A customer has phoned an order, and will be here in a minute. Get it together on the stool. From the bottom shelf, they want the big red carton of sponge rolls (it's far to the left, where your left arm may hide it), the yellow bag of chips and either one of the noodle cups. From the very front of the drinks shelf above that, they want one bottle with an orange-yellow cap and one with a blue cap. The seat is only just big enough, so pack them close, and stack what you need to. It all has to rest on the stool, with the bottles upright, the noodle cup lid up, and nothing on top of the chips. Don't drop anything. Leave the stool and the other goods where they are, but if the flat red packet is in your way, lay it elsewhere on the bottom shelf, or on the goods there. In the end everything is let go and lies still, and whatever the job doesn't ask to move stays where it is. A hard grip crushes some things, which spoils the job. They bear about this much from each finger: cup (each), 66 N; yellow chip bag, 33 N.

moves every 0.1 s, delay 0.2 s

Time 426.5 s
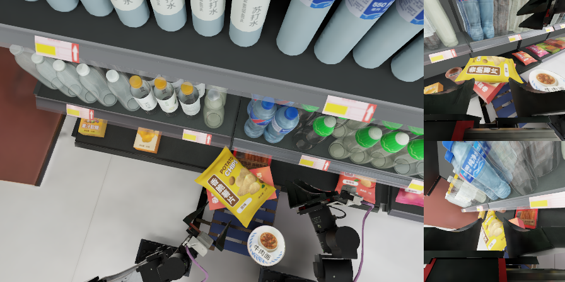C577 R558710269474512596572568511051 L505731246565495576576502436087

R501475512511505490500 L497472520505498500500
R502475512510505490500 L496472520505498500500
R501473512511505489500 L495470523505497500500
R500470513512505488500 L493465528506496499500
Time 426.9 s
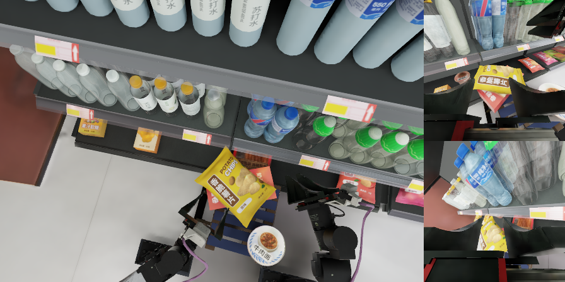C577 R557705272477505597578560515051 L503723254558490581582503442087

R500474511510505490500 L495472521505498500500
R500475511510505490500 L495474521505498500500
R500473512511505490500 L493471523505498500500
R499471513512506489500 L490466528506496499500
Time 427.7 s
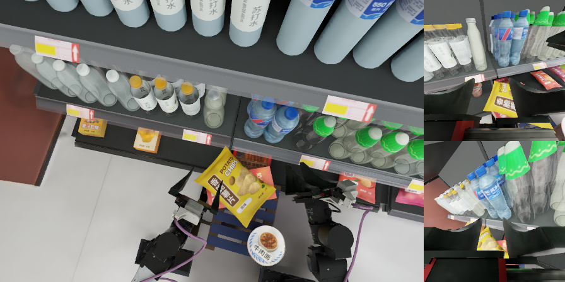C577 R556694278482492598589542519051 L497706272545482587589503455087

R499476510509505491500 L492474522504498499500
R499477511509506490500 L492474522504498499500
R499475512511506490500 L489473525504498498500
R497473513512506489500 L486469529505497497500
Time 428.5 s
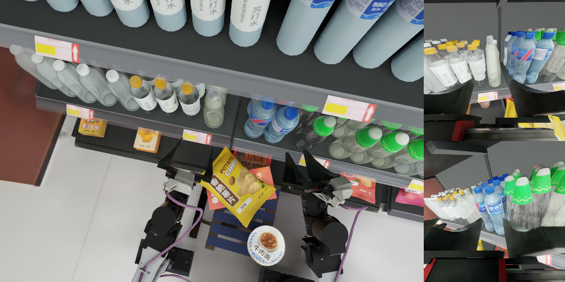C577 R555685284486479597596523519051 L490693291534475591594503466087

R498479511509505491500 L489480525503498499500
R498481510508505492500 L491483522503498499500
R498481508507505493500 L491483519503499499500
R497481507507504494500 L491484518503499499500
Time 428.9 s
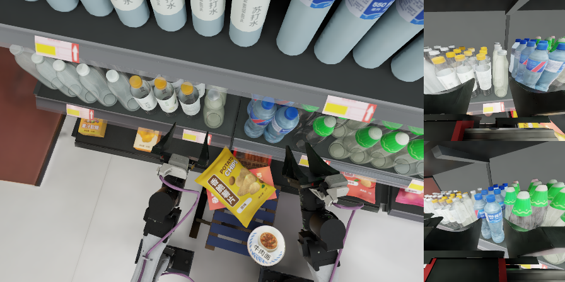C577 R554680288487472595598513517051 L486687301528471591596501471087

R498483507507504495500 L492488515503499499500
R498485506506504495500 L494489512
R497487506505503496500 L494490510
R498487505505503497500 L494490509502500500500
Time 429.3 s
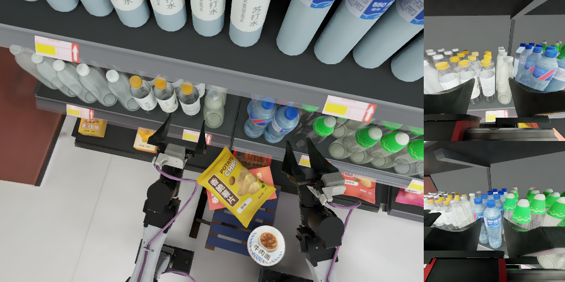C577 R554677290488468594599506515051 L484684307525469592596500474087

R498486504505503498500 L495491508
R498487504504502498500 L496492508502500500500
R497487504504502498500 L495492509
R497488503504502498500 L495492507
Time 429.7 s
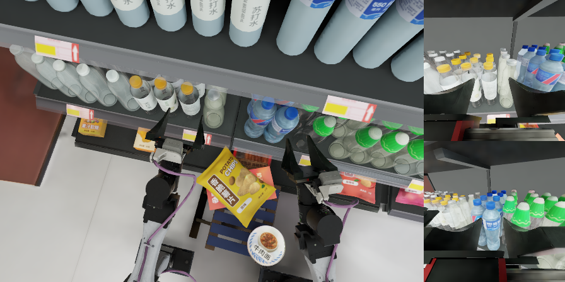C577 R553676291488466593599502514051 L482682310524467591597500475087

R498489502504502499500 L496493505
R498489502503502499500 L498494502
R498490502503502500500 L498495501
R498491502 L498495501
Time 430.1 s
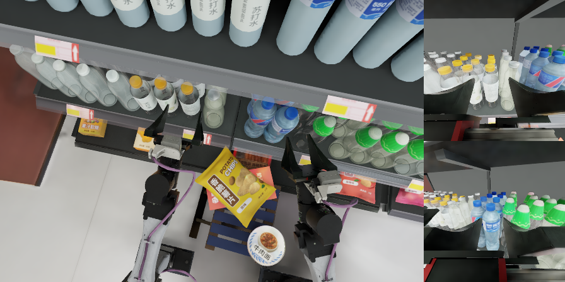C577 R553675291488465593599501513051 L481682311523467591597500475087

R499495501 L498495501
R500496501 L499497501
R500497500
R500498500
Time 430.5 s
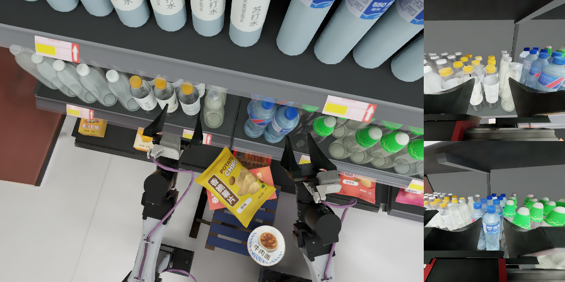C577 R553674292489463592599500512051 L481680311524466591597500475087

hold
hold
hold
hold
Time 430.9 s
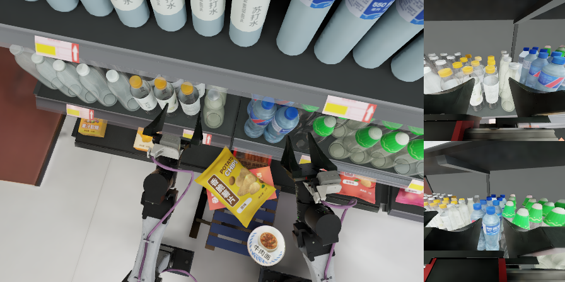C577 R553673292490462592599500511051 L481680312525466591597501474087

R497500509 L501500509500499499468
R496499518 L503499518500499499468
R494501525 L504501525500499500481
R494504527499499499500 L504502527
R496503517 L502501517
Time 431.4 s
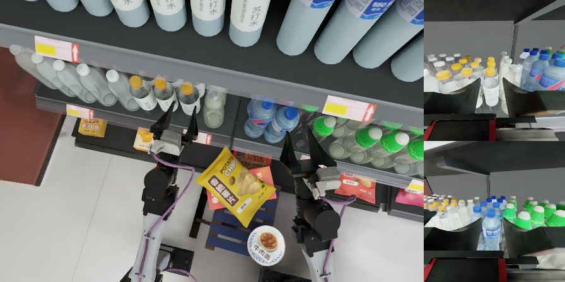C577 R552672295490461592599500511051 L482680315525466591597500474055

R497501514 L501498514
R498498513 L501495512
R498500514 L502494513
R498506512 L501499510
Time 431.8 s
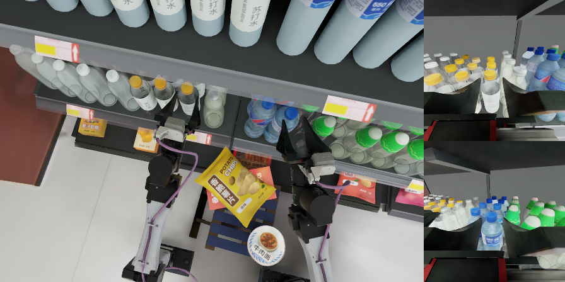C577 R551671302490460591599500511051 L483681322524466591597500474055

R499507511 L501500509
R499505510 L501499508
R499503509 L501498508
R499504510 L501500509
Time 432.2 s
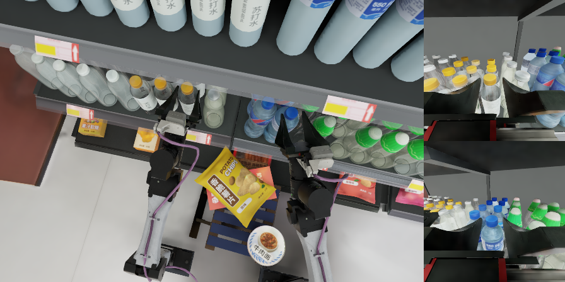C577 R550672306490461591599500511051 L484680326524466591597500474055

R499506511 L501501510
R499506511 L501501509
R500506508 L500501506
R501505505 L500500503
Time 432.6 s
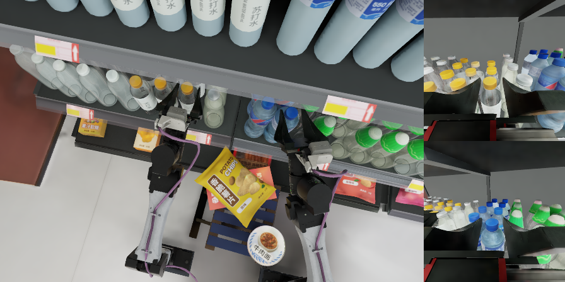C577 R549671308490460591599500511051 L485680328524466591597500474055

R501504503
R501504502
R501505502 L500502501
R501506503 L500502502
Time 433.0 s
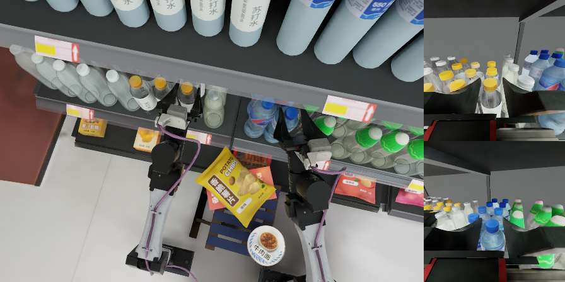C577 R549671309490461591599500511051 L485680329524466591597500475055

R500505502 L500502502
R498504501 L500502502
R499503501
R499503501
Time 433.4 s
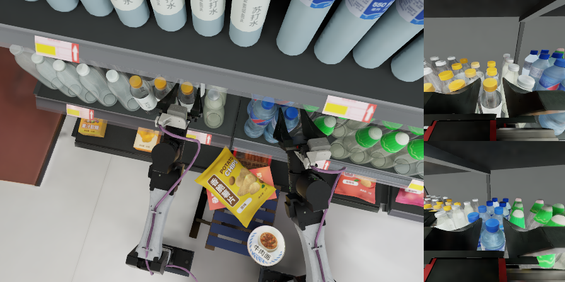C577 R549672310489462592599500512051 L485680329524466591597500475055

R500503501
R500503501
R500503501
R501503501
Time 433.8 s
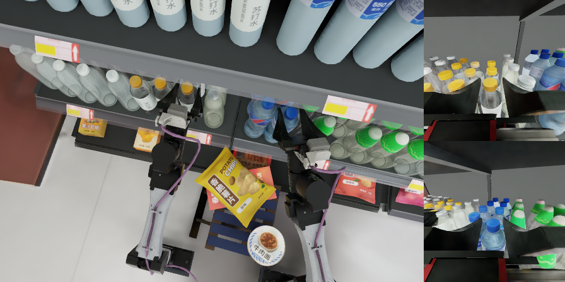C577 R549672309488462592599500512051 L485680330524466591597500475055

R501503501
R501503501
R501503501
R501503501
R501500500500500500460 L499498498501499499460
R501496497501499501460 L499496497501499499460
R502495497501500501474 L500497498501500499472
R501495497501500501478 L501498497501500500477
R501495497501500501478 L501498497501500500477
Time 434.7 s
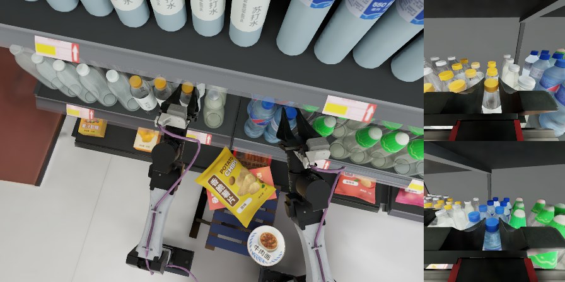C577 R549673310488462592599500513030 L485680330524465591597500475033

R501495497501500501478 L500498498501500500477
R501484495 L500488496
R500473493 L500478494
R500464491 L499468491
R500456487506500502490 L498459486503500499490
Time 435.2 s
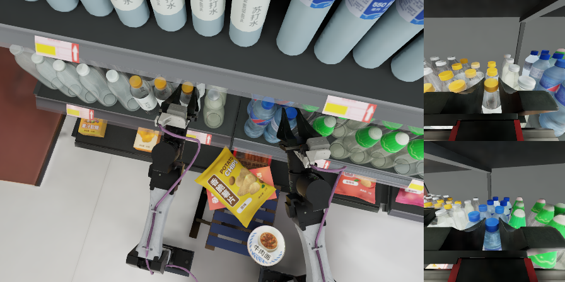C577 R549673310488465593599499513030 L485680330524466591597500475033

R501457483508500502490 L498459484506500499490
R502458480511500503490 L497460482509500498490
R503460478511500503490 L497462481510500498490
R503461479511500503490 L497462480510500498490
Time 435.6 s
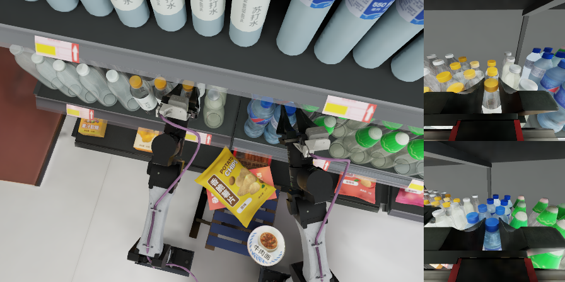C577 R548672313488471595599499513030 L485680332524474593597500475033

R503461478511500503490 L497462480510500498490
R502462478511500503490 L497462480510500498490
R503467481509500502490 L496466482509500498490
R503474484507500502490 L497475485507500499490
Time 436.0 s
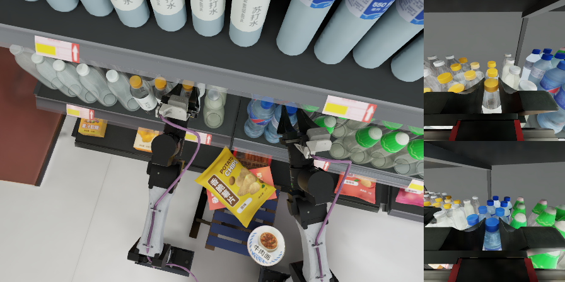C577 R548670312488469594599499513030 L485678331524472593597500475033

R503482488505500501490 L497484488504500499490
R501493494 L498489490
R501497496 L498489490
R501497496 L498490491
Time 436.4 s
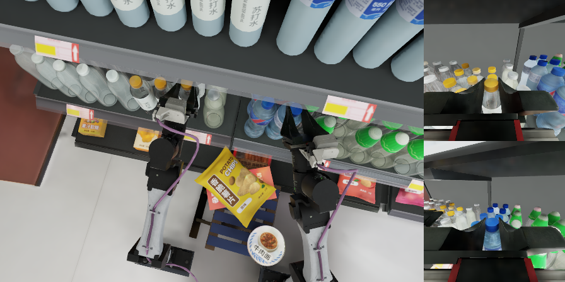C577 R549663309488462592599500512030 L485673330524467592597500475033

R501497496 L498491492
R501497496 L498494494
R501497496 L499498498
R501498496 L500502502
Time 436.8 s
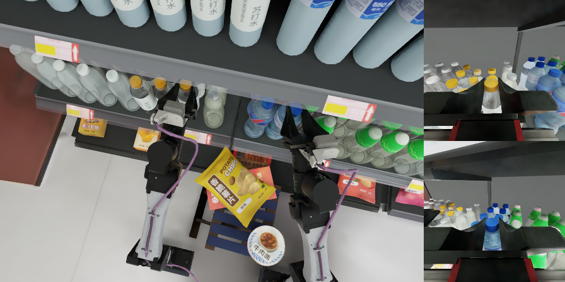C577 R549663309488462592599500512030 L484670327524465591597500475033

L501504504
R500503501 L501505504
R499505504 L501505504
R498507506 L501505504
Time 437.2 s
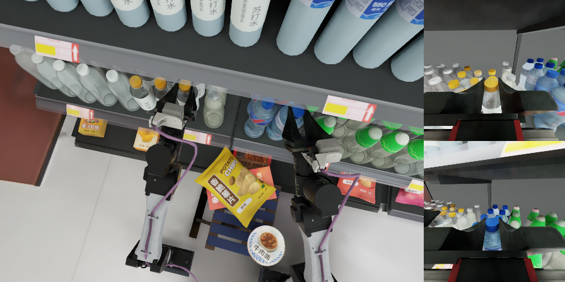C577 R549661306489461591599500512030 L484669326523464590597500475033

R499507506 L501505504
R499506506 L501505504
R499505505 L501505504
R499503504 L501505504
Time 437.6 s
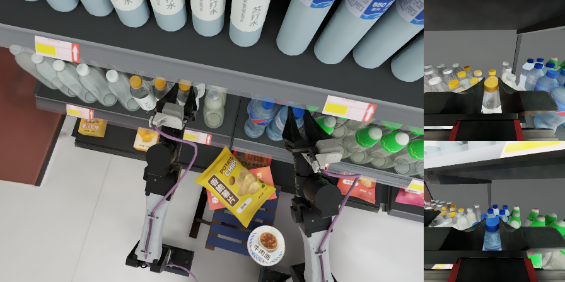C577 R549661307488461591599500512030 L484669326523464590597500475033

R499504504 L500504504
R497498491 L497498490
R496492478 L495492477
R496490475 L495490473
R497482460 L492483459
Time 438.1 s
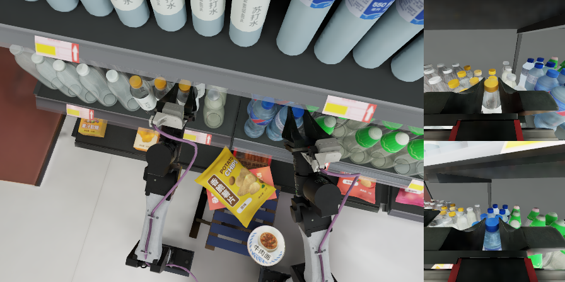C577 R549663307488463592599500513030 L484671326524467592597500475033

R500477450503500501490 L490484451
R501479453503501501490 L491491457
R498482452503499502490 L497500460499502501490
R494490453502498501490 L504511464497504501490
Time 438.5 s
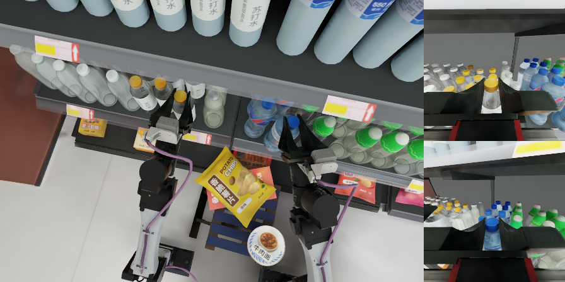C577 R546661298486464592599499514030 L481665315523464590597500475033

R492498460500497500490 L509519470495506502490
R488500462501495500490 L517521471496509502490
R486502462501493500490 L522521469497511501490
R482505460500491500490 L528522466497513501490
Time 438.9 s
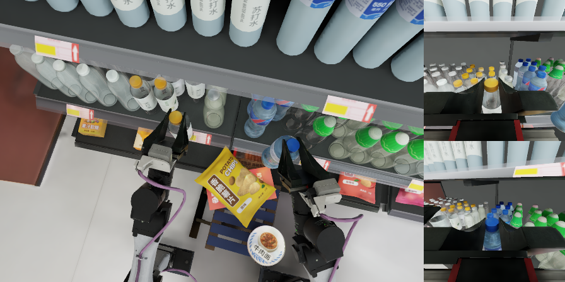C577 R543658284483463591598500518030 L479663301524463590596500474033

R487502471501493500490 L523517476498511501490
R487502470501491501490 L522517475498512501490
R484505468501490500490 L523521474497512501490
R477509462500486500490 L529525469497514502490
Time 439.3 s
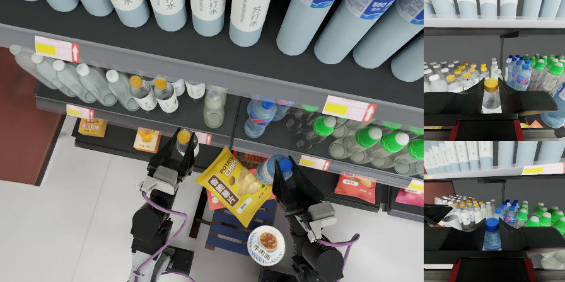C577 R539660274477462590597500525030 L485665290533463587594500465033

R480505469501488500490 L524521477497512501490
R482504468501488501490 L523521476497512501490
R480507466500487501490 L523524475496513502490
R476512462499485500490 L528528470496515502490
